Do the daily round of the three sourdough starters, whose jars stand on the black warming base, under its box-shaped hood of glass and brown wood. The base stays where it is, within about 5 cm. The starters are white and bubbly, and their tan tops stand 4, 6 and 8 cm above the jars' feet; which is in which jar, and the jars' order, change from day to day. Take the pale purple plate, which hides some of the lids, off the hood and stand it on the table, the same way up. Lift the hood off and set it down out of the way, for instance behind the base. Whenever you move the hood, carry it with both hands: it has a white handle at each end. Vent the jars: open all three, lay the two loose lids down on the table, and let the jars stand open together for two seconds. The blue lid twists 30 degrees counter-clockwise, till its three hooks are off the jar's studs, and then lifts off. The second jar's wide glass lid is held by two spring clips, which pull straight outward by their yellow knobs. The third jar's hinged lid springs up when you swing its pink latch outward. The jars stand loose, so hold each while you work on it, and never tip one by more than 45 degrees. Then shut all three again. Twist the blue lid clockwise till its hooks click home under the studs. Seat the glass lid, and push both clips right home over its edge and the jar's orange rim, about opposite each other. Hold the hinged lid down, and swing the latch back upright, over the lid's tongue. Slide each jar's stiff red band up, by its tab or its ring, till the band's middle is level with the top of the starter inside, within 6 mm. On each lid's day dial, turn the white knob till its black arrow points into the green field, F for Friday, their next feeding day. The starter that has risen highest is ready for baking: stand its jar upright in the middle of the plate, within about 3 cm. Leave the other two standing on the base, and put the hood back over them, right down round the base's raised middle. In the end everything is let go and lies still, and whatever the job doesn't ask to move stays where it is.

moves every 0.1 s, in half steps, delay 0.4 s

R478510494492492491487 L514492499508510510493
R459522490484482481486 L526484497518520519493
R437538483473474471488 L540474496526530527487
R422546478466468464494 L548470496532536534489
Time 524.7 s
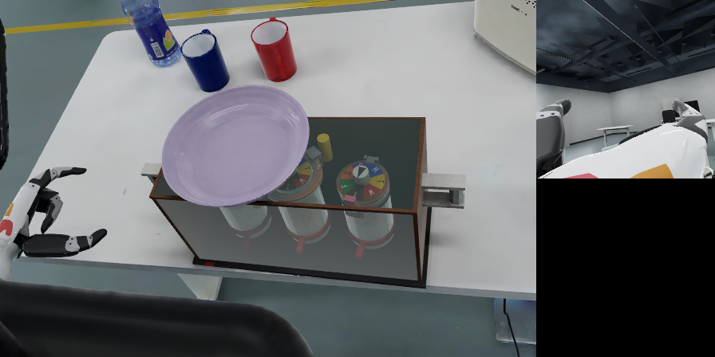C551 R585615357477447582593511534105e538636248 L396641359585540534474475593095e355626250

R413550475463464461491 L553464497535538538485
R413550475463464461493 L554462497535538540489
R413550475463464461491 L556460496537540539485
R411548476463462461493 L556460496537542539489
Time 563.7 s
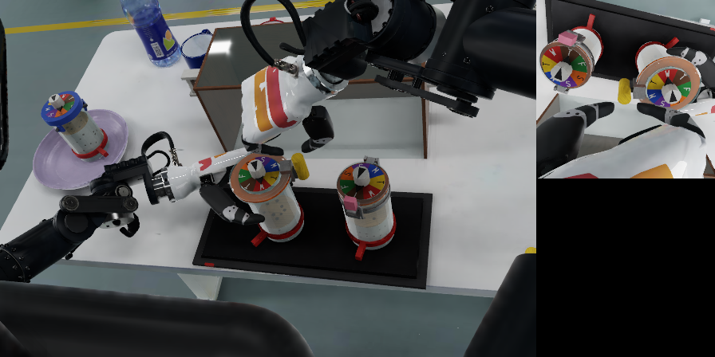C551 R475632360501599517400501503024e543567303 L460660363570524433569499572065e374627320

L500506498
R501516504 L500506498
R502534508 L500506498
R504542507 L500506498
R503540505 L500506498
R503524503500500500473 L500506498
R502510500500500500473e496494501 L500506498
R502502500500500500490e496490501 L500506498
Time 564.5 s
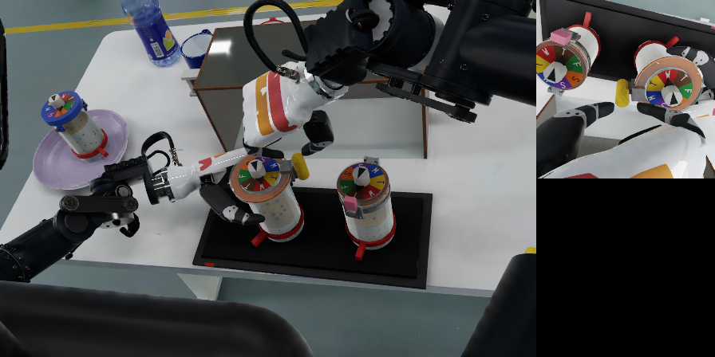C551 R474637361500598517400500503024e543569304 L460660363570524433569499572065e374627320

R502502500500500498490 L500506498
R502502498500500498490 L500506498
R514504497 L500506498
R526502499 L500506498
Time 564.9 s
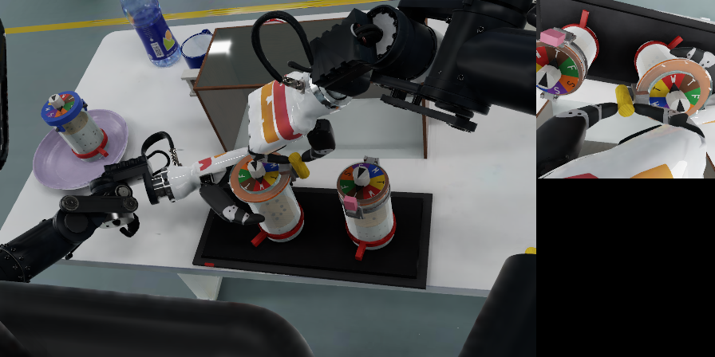C551 R474640362500598518400499503016e542570305 L460660363570524433569499572065e374627320

R533504499 L500506498
R535504501 L500506498
R520502500 L500506498
R511500502 L500506498
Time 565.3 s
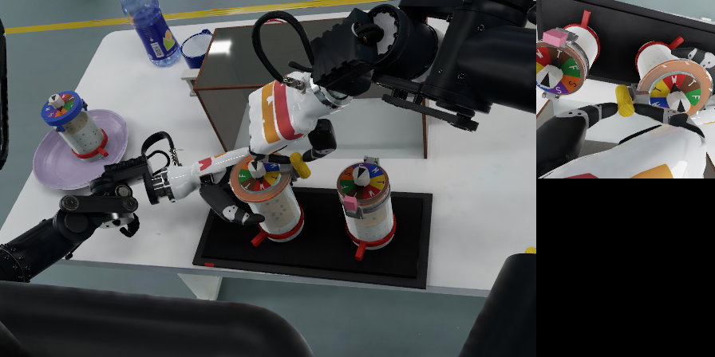C551 R476639362500598518400499502015e543569304 L460660363570524433569499572065e374627320

L500506498
L500506498
L500506498
L500506498
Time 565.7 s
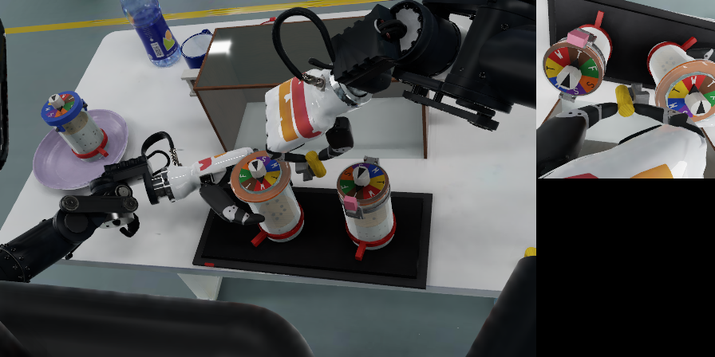C551 R480640362500598517400500503015e545569303 L460660363570524433569499572065e374627320

L500506498
L500506498
L500506498
R502476500 L500506498
R502452500 L500506498
R516450488500508502490 L500506498
R531462475500516502490 L500506498
R563476452500530500490 L500506498
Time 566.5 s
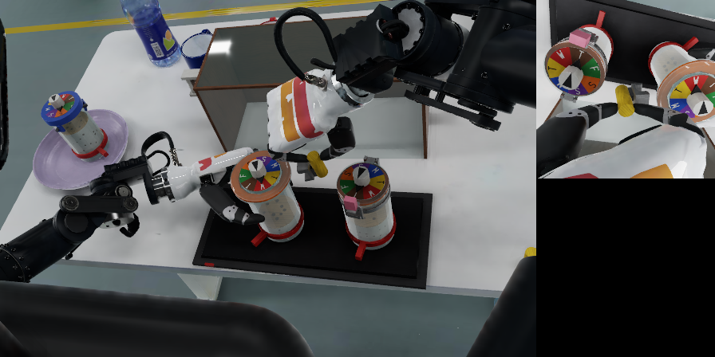C551 R481639361501599517400501503015e546568301 L460660363570524433569499572065e374627320

R586482435500542500490e568468396 L500506498
R600510430500548500490e566486388 L500506498
R603532435500550500490 L500506498
R592570450498546500490 L500506498
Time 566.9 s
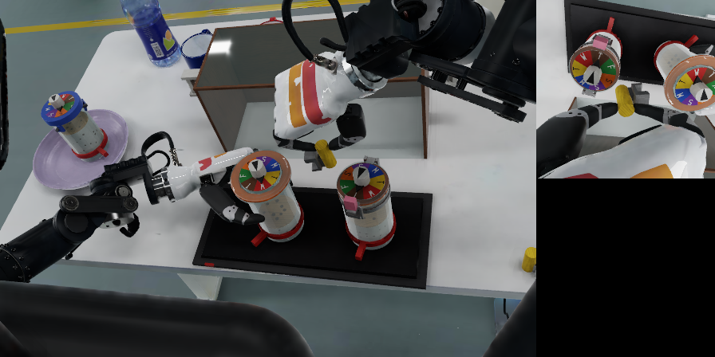C551 R488631356503598517401500515015e552564292 L460660363570524433569499572065e374627320

R581596467498544500490 L500506498
R566612474496546501490 L500506498
R561616479496550501490 L500506498
R545606482496546501490 L500506498
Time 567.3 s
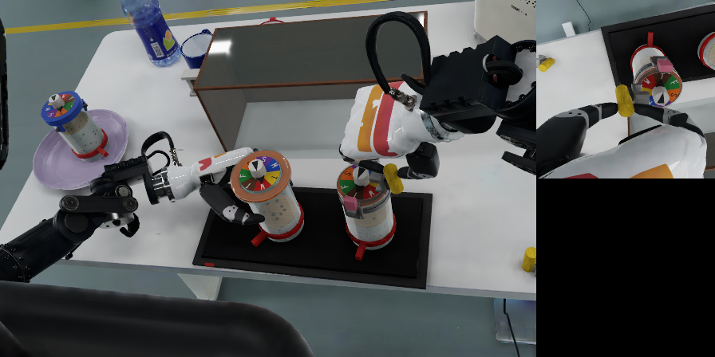C551 R509637345509598517413500548015e563564275 L460660363570524433569499572065e374627320

R534596487497542503490 L500506498
R516572490498526502490e501550516 L500506498
R506554491496510501490e500540508 L500506498
R501536496 L500506498
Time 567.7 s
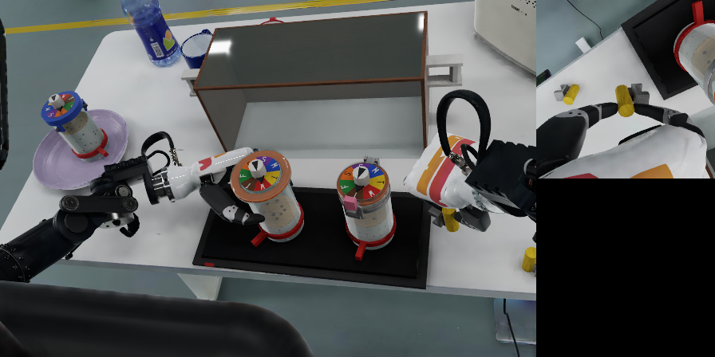C551 R522659342514598513435500576015e565571272 L460660363570524433569499572065e374627320

R500528500 L500506498
R496514501 L500506498
R498506498 L500506498
L500506498
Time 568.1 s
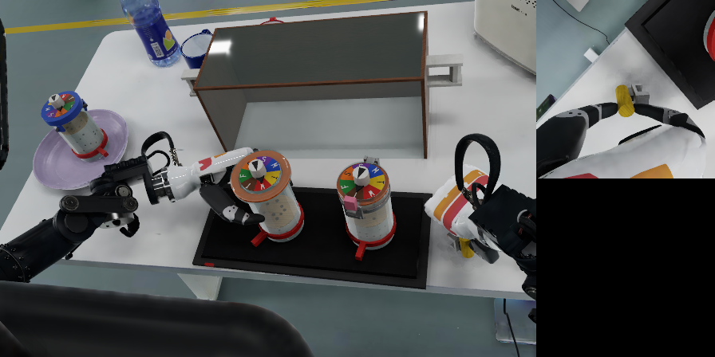C551 R525671341514599509445500583015e565579275 L460660363570524433569499572065e374627320

L500506498
L500506498
L500506498
L500506498
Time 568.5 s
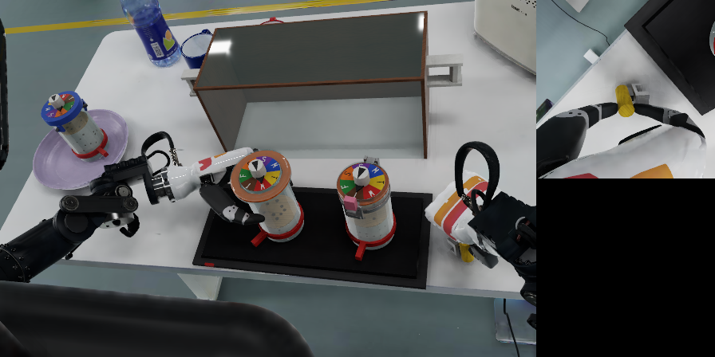C551 R525672341514599509445500583015e565580276 L460660363570524433569499572065e374627320

L500506498
R500500500500500500521 L500506498
R500500500500500500521 L500506498
R500500500500500500511 L500506498
R500500500500500500506 L500506498
R500500500500500500505 L500506498
L500506498
L500506498
R494474499 L500506498
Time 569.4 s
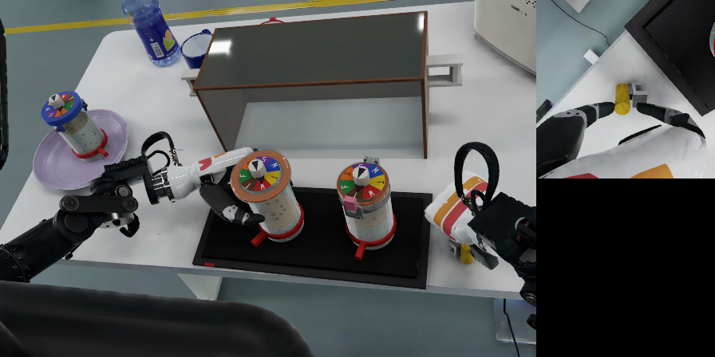C551 R525672341514599509445500583024e565580276 L460660363570524433569499572065e374627320

R489448496 L500506498
R465416509 L500506498
R445400520 L500506498
R429386529 L500506498
R426384528 L500506498
R412392531503496503506e480480541 L500506498
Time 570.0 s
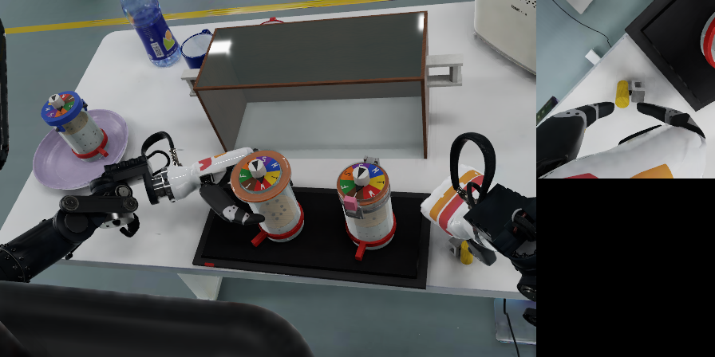C551 R522664340514599508445501584024e565576275 L460660363570524433569499572065e374627320

R405402534499494506506e471484555 L500506498
R389438538496492509511 L500506498
R381464546494492511510 L500506498
R374488541492490512509 L500506498
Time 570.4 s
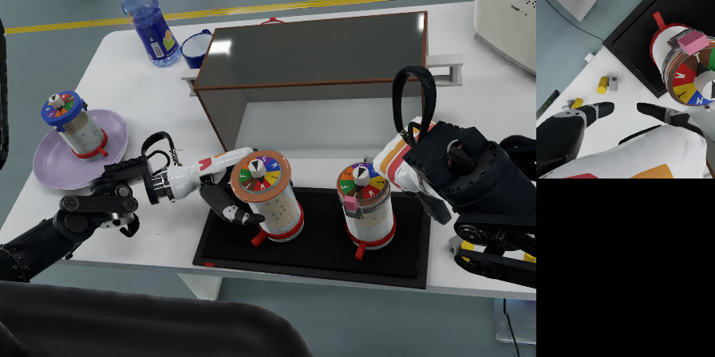C551 R507642346513599508446501584025e561570281 L460660363570524433569499572065e374627320

R372498543494490511507 L500506498
R383502537495492507506 L500506498
R397500534497494505505 L500506498
R425498524497496505500 L500506498
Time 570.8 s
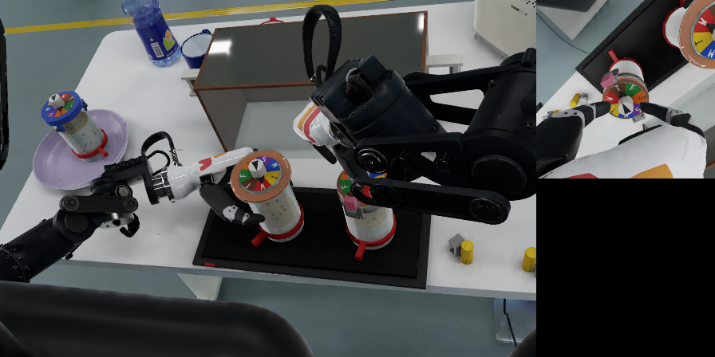C551 R483633354505600504442500581033e551569296 L460660363570524433569499572065e374627320

R448500515 L500506498
R475498507 L500506498
R490498500e490490502 L500506498
L500506498
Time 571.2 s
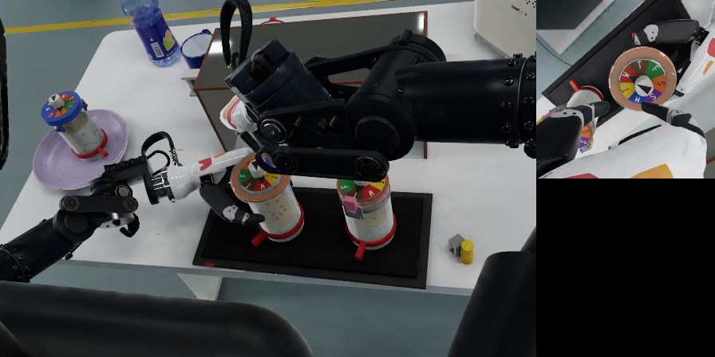C551 R463634361500600501438500579035e537571308 L460660363570524433569499572065e374627320

L500506498
L500506498
L500506498
L500506498
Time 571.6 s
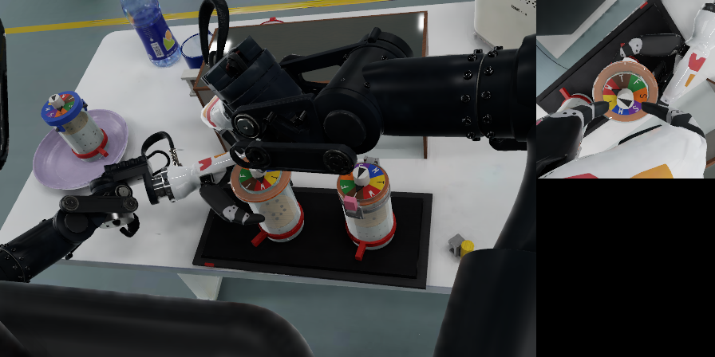C551 R460634362500600501438500579035e533571310 L460660363570524433569499572065e374627320

L500506498
L500506498
R500516500 L500506498
R502532502 L500506498
R504540499 L500506498
R502538500498498500500 L500506498
R500522498498498500462 L500506498
R502508500500500500462e498494500 L500506498
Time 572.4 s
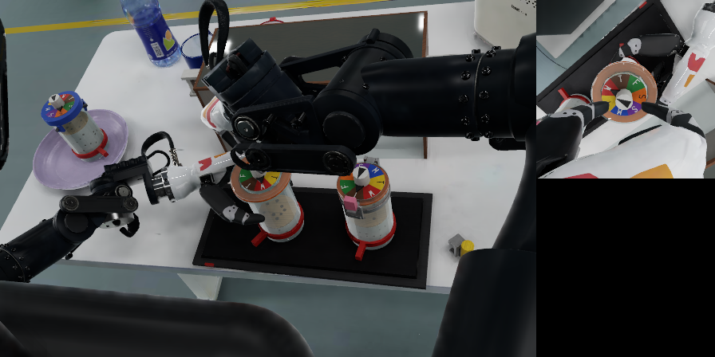C551 R460637362500600501438499579035e533572311 L460660363570524433569499572065e374627320

R502502500500500500487e498490500 L500506498
R502502500500500498487 L500506498
R502502500500500498487 L500506498
L500506498
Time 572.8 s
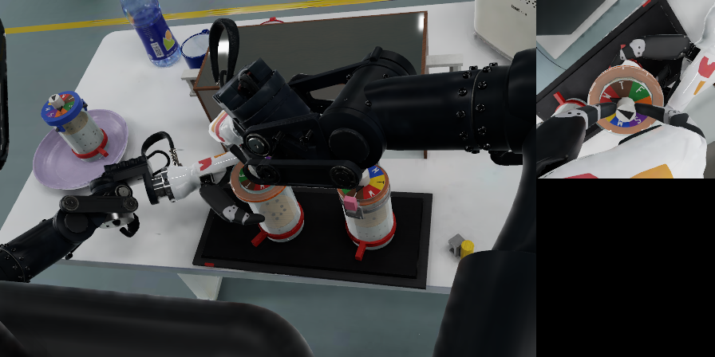C551 R460641362499600500438500578019e533574311 L460660363570524433569499572065e374627320

L500506498
L500506498
L500506498
L500506498
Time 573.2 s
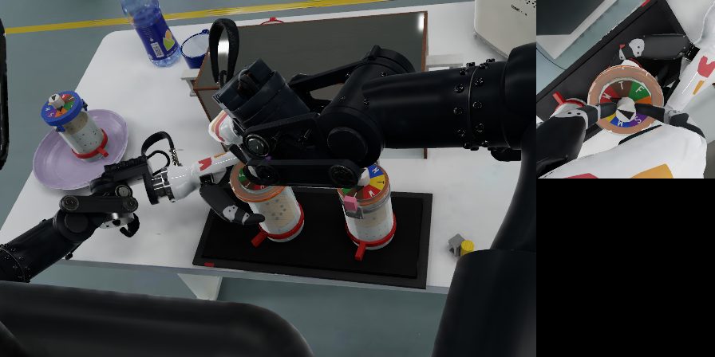C551 R460641362500600500437500578019e533573311 L460660363570524433569499572065e374627320

L500506498
L500506498
L500506498
R502482500 L500502500
R504464499 L502498500
R529458502502504502490
R552462503503508503490
R588468502503514503490 L494482501500498500490
R608466500503516503490 L491466504500496500490
R622476499502518502490e573478431 L463468518501478496490
R626488498502518502490 L439482531501462496490
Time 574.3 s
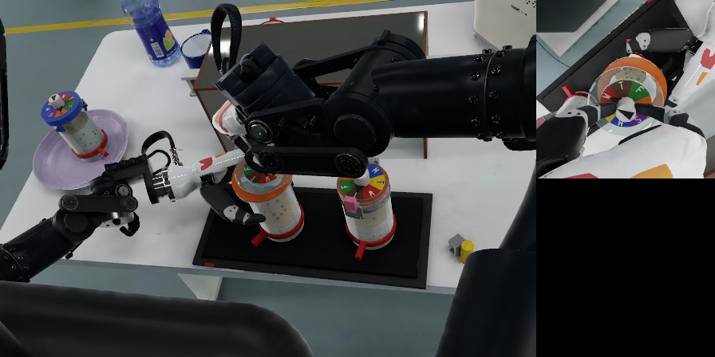C551 R466636362501600499439502579019e538569307 L460660363570525433569500572065e372627320

R626502496502518502490 L412498537498450500490
R625516492502518502490 L400496542498444498490
R620536489500518502490 L399494546500440498490
R616546490500518502490 L404496551498440498490
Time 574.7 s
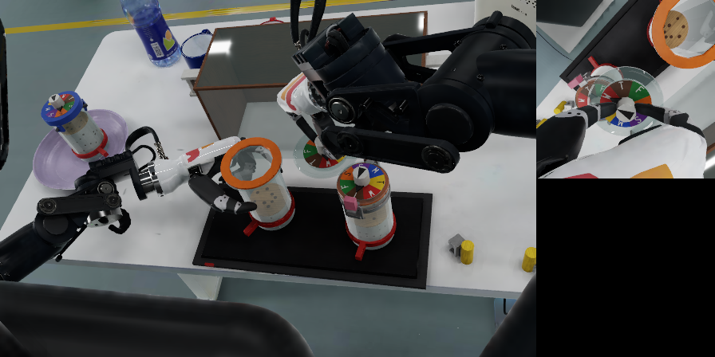C551 R491632360501600499448501586019e551567295 L454655368580525445557499582065e365627314

R613556492502516502490 L421502564498440498490
R609562493502516502490e525534454 L437512577500438498490e527534464
R605572492500516502490e519538465 L455514579501442496490e552542483
R601578495500514502490 L470518578501444494490
